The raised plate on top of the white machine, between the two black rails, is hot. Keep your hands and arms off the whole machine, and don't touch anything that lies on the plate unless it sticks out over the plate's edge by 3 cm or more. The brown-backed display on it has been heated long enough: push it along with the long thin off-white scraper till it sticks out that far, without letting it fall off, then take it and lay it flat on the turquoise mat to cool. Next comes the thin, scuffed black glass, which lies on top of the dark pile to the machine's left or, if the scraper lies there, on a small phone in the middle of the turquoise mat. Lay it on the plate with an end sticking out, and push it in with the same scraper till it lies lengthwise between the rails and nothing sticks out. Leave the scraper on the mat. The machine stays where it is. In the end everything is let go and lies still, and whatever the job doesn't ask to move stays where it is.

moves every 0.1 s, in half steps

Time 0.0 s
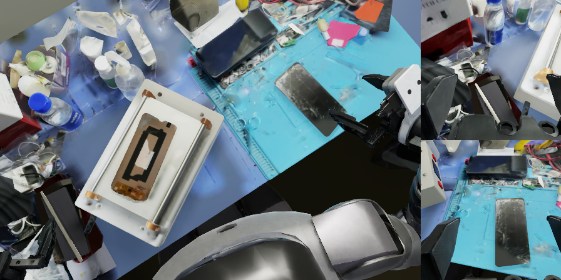C579 R552637296442558557572505569082e575634240 L426638248501557582600499500082e449637190

L500504500e503500499
L499516497497500501500e510502493
L500530496493500501500e519502487
L503546493490500502500e529502480
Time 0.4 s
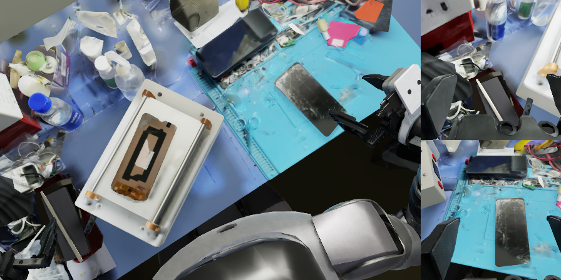C579 R552637296442558557572505569082e575634240 L425641247500559581600499501082e452637188

L507556490490500502500e540502474
L509562489494500504500e551502470
L514564489498498505500e556498468
L518562488502494505500e563492467
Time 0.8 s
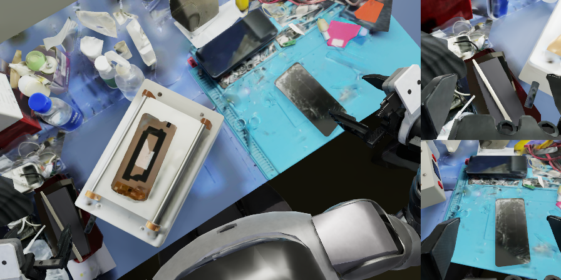C579 R552637296442558557572505569082e575634240 L427654243496563577600500505082e461637183

L525554489507490503500e568486467
L525544489512486503500e570480470
L525532489516480503500e571476475
L520520485520472505500e573470480
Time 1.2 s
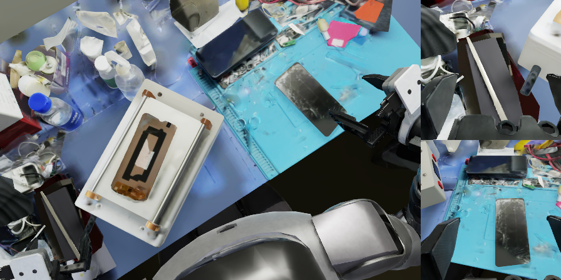C579 R552637296442558557572505569082e575634240 L430662240488561578599501515082e473634178

L517508481522466505500e571466484
L510498478522462505500e567466488
L504490476522462505500e560466494
L502486472520462505500e553470500
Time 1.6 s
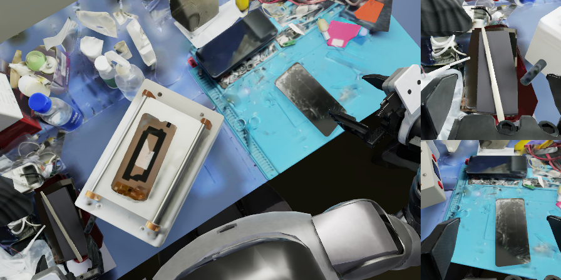C579 R552637296442558557572505569082e575634240 L432664234465551579591501541082e486628175

L499484473517466506500e544472500
L499484478513472506500e532478501
L499486487509482504500e520484500
L501490494505492502500e511492500
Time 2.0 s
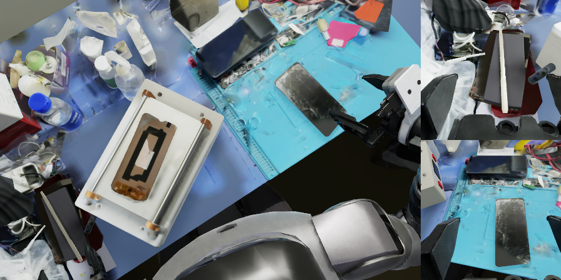C579 R552637296442558557572505569082e575634240 L431662230452545575584500554082e492624175

L501494498
L501496498
L503496499
L503496499
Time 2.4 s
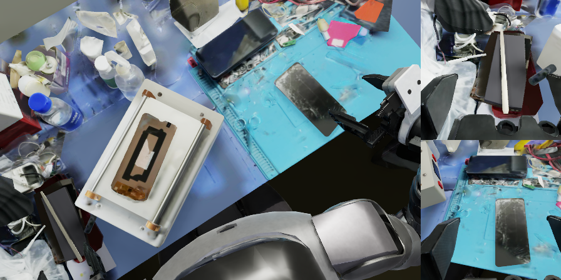C579 R552637296442558557572505569082e575634240 L431662230451544575584500555082e492624175

L503496499
L502496501
hold
hold
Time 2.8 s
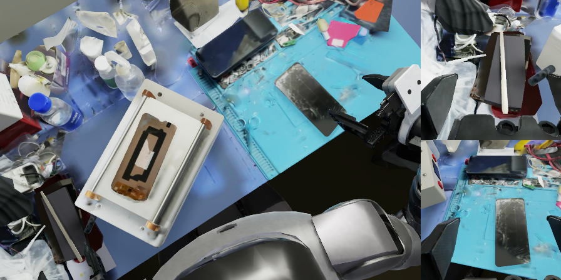C579 R552637296442558557572505569082e575634240 L431662230451544575584500555082e492624175

hold
hold
L501514503501500498460
L499528506501500498460
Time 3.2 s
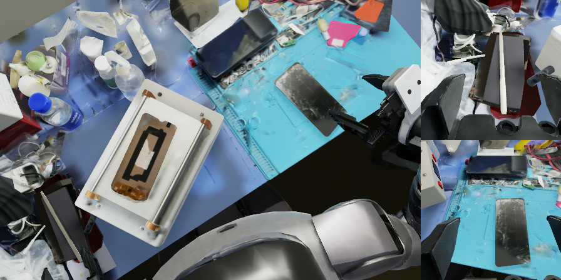C579 R552637296442558557572505569082e575634240 L431662230451544575584500555067e492624176

L499538506498500499460
L501542507496500500477
L501542507497500501490
L499542508
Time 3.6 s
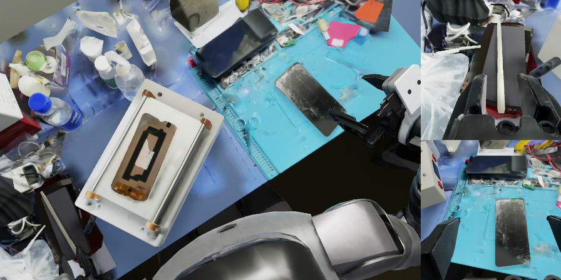C579 R552637296442558557572505569082e575634240 L431669232451544576584499555026e491629178

L497538507
L497534507
L498522505
L499512502
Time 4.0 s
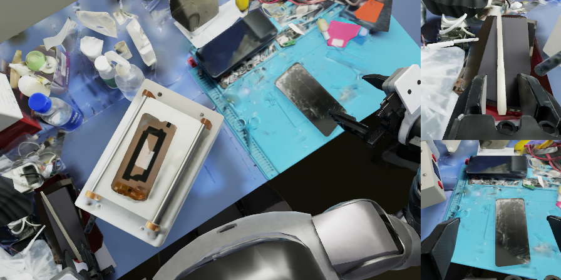C579 R552637296442558557572505569082e575634240 L431673233451543576584499555026e490633179

L501508498
L501508498
L501508498496500498474
L500508500496500498474
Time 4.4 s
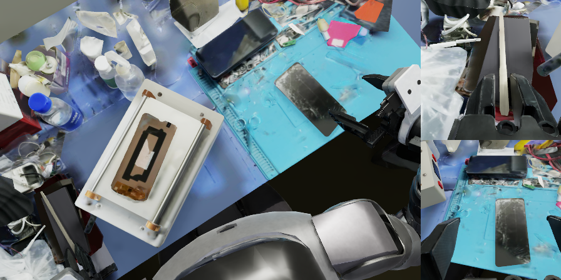C579 R552637296442558557572505569082e575634240 L430673233450543575583500556012e490633180

L503508499497502497488
L503508499497502497494
L503506499499500497494
L503506499499500497494
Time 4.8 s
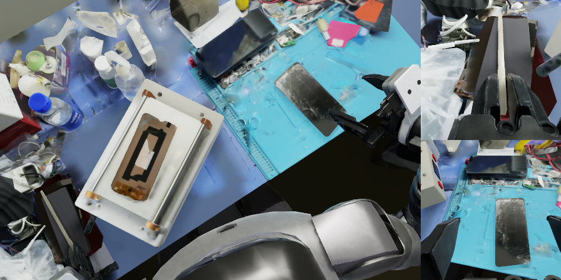C579 R552637296442558557572505569082e575634240 L430673234450543576584500555007e490632179

L501504498
L501504498
L501504498
L501504498
L501504498
L501504498
L501504498
L501504498
L501484498
L501466498
L504444495498514499494
L502426495500528500494
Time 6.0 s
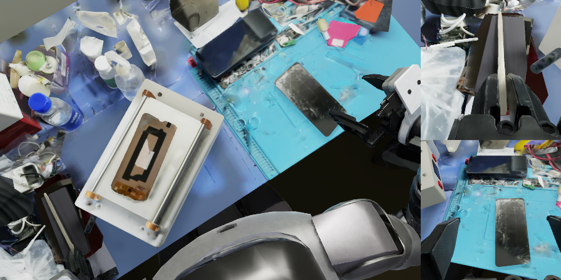C579 R552637296442558557572505569082e575634240 L432671232454548575585499553007e489629177

L505408498500548500494
L510400498498560499494
L512394499495566498494
L511390500492566499494
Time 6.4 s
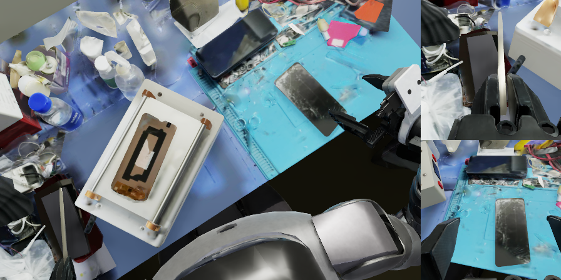C579 R552637296442558557572505569082e575634240 L435655230490555583599496514007e477615169

L511398505492566503494
L510410507495566506494
L505438502496564509494
L506458501494566513494
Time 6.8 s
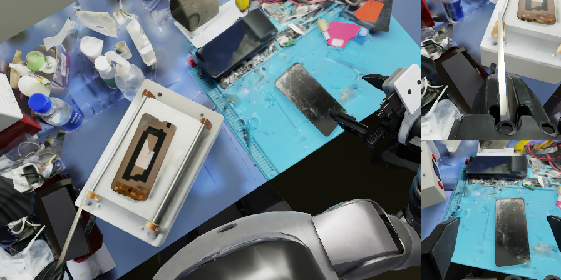C579 R552637296442558557572505569082e575634240 L439643231525560576596495472007e465605169

L504476500491560516494
L501488498490558517494
L498492499493544515494
L495492502496532514494
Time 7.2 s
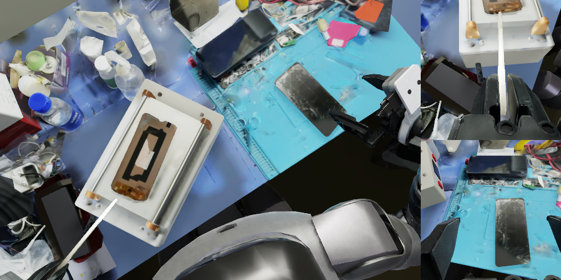C579 R552637296442558557572505569082e575634240 L441642230545567559582496443007e456603173

L493490501500516509494e485482509
L491490505503506508494e493484506
L490488507506500505494
L491488509508500506494
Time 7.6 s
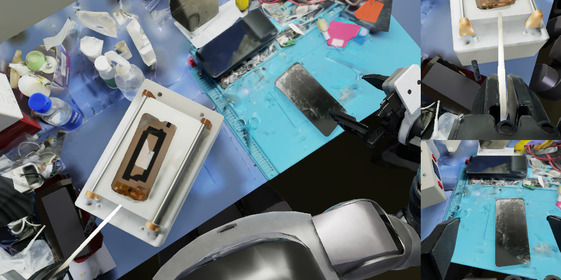C579 R552637296442558557572505569082e575634240 L441643229547569555579495439007e454601174

L492488507508500506494
L492488507508500506494
L495490506506500505494
L496494505
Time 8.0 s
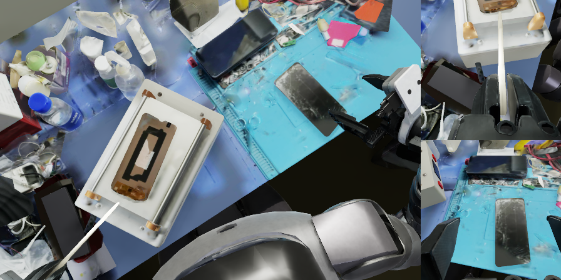C579 R552637296442558557572505569082e575634240 L441641230546569557579498438007e454601174

L499498502
L499500502
hold
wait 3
L500508500
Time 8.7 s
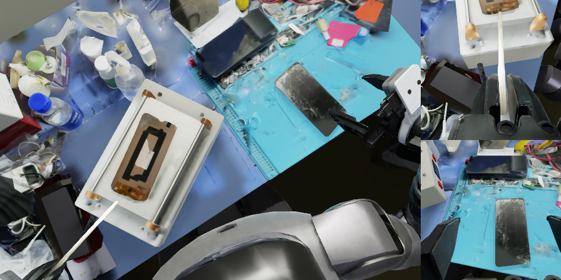C579 R552637296442558557572505569082e575634240 L440641230545568558579500438007e454602174

L503516499499502497494
L503524499
L503526497
L503518497e494492504
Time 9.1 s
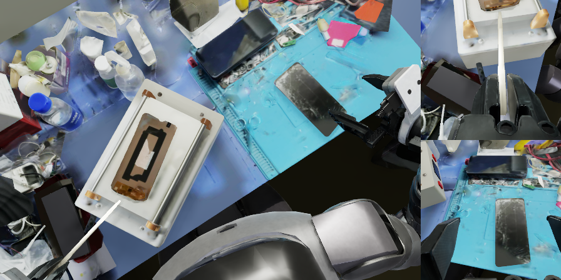C579 R552637296442558557572505569082e575634240 L441644231546568557578499438007e453603174

L502510496e497490503
L507504510
L513506521
L516506527
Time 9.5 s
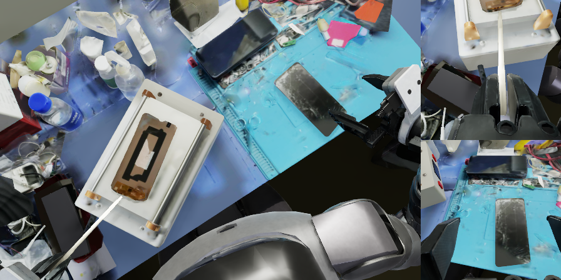C579 R552637296442558557572505569082e575634240 L441645233546568557578500438007e452601175

L519506526
L519504526
L520504529
L520504529
